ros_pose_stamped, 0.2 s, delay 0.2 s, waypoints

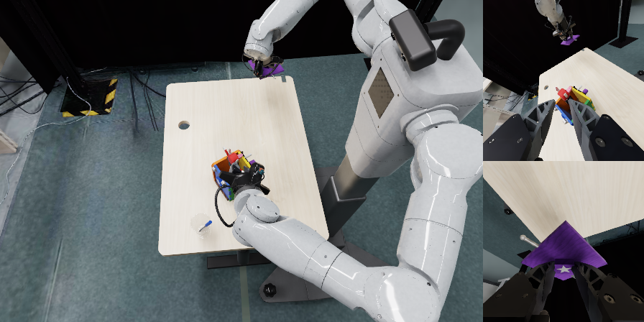R 252 -472 206, -19 -47 -86, 91 -41 2, 30. L 397 26 269, 6 -85 -53, -86 22 -45, 23. Camera 428 470 1071, -4 -50 -86, -100 9 0
right_pose: {position: {x: 0.2519, y: -0.4715, z: 0.2062}, orientation: {x: 0.812, y: 0.521, z: -0.216, w: 0.152}}
right_gripper: {position: 0.0299}
left_pose: {position: {x: 0.3967, y: 0.0257, z: 0.2694}, orientation: {x: 0.447, y: -0.751, z: 0.434, w: 0.221}}
left_gripper: {position: 0.0230}

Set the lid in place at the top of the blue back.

right_pose: {position: {x: 0.2519, y: -0.4710, z: 0.2073}, orientation: {x: 0.812, y: 0.520, z: -0.216, w: 0.152}}
right_gripper: {position: 0.0000}
left_pose: {position: {x: 0.3790, y: 0.0249, z: 0.2728}, orientation: {x: 0.418, y: -0.779, z: 0.419, w: 0.206}}
left_gripper: {position: 0.0240}
